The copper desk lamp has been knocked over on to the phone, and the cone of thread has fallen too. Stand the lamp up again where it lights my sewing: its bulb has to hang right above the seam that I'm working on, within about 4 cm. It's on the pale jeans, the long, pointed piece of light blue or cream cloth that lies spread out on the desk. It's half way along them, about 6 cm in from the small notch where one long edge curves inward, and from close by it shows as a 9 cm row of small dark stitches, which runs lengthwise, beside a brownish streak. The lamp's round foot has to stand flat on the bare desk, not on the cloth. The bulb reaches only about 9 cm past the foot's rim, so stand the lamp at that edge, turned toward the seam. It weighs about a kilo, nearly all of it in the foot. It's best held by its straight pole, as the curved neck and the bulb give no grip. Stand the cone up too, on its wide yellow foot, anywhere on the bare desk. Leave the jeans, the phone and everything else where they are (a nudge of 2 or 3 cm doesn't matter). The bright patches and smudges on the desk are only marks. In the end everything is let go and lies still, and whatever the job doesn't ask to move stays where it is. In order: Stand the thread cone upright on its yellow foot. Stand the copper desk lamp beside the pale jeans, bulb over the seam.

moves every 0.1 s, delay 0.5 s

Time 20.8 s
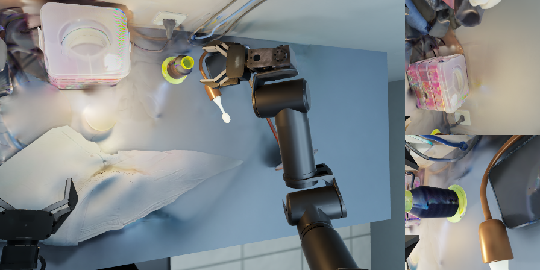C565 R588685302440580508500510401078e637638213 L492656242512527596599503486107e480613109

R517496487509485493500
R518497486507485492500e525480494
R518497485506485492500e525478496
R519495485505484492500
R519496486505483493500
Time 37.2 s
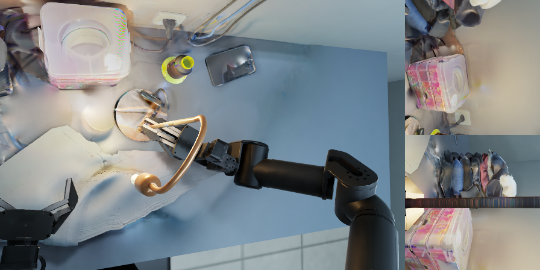C565 R547680263411509545545502589011e652622220 L492656242512527596599503486107e480613109

R497505496
R497505496
R497505496
R497505496e500503496
R497505496e500503496
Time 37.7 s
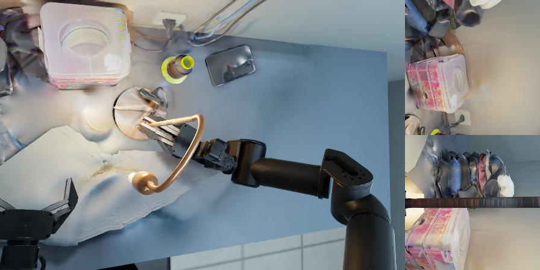C565 R546680264411506544545501589011e650624220 L492656242512527596599503486107e480613109

R499505496
R500504496
R500504496
R500504497499500499540
R501504497499500499540
R503501498500500500532
R505498501501500500512
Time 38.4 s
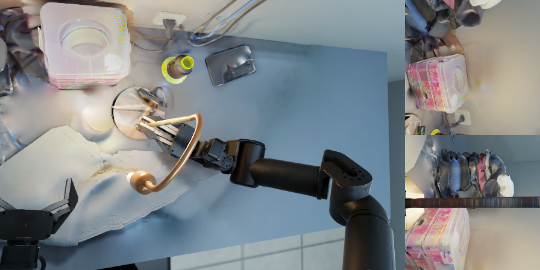C565 R546680264411506544544501590011e650624219 L492656242512527596599503486107e480613109

R517495494
R528493489
R521496493
R518483494
R522469490
R523470493
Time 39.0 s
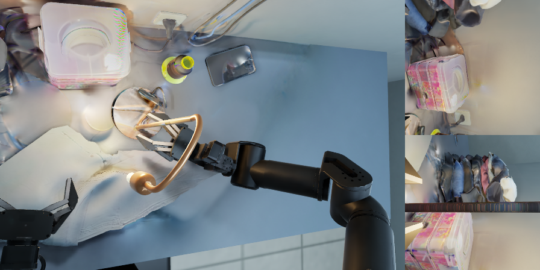C565 R548681261410508543543502590049e653623218 L492656242512527596599503486107e480613109

R514474496e520482483
R506484500e511492489
R503493503
R500499502
R500499502
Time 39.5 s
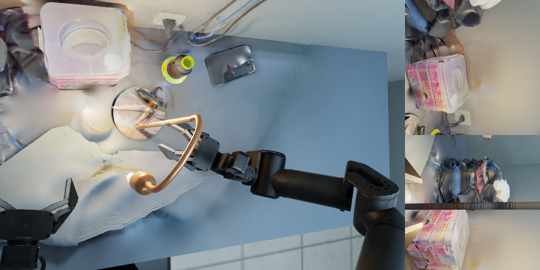C565 R560673256410508544544502590049e662616213 L492656242512527596599503486107e480613109

R500499502
hold
hold
hold
hold
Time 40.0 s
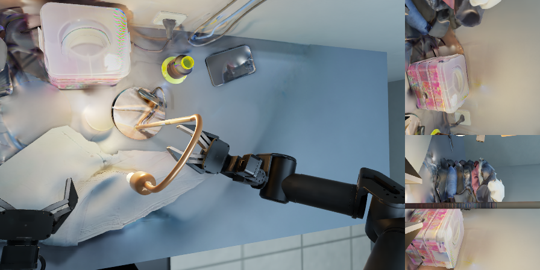C565 R561669255410508543544502590049e666612210 L492656242512527596599503486107e480613109

hold
hold
hold
hold
hold
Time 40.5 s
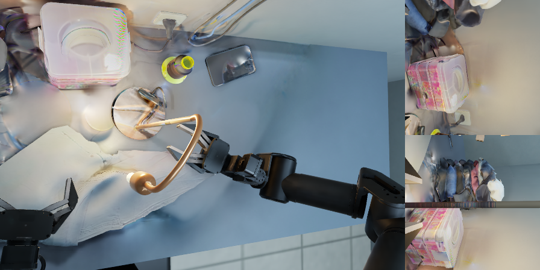C565 R561669255410507544544501590049e666612210 L492656242512527596599503486107e480613109

hold
hold
hold
hold
hold
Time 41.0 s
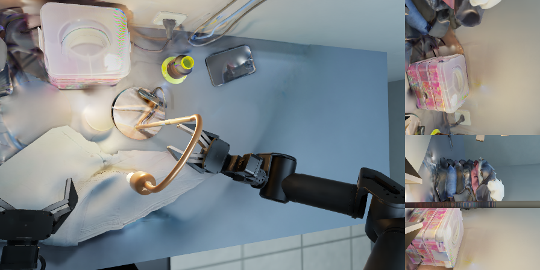C565 R561669255410508544544501590049e666612210 L492656242512527596599503486107e480613109

done
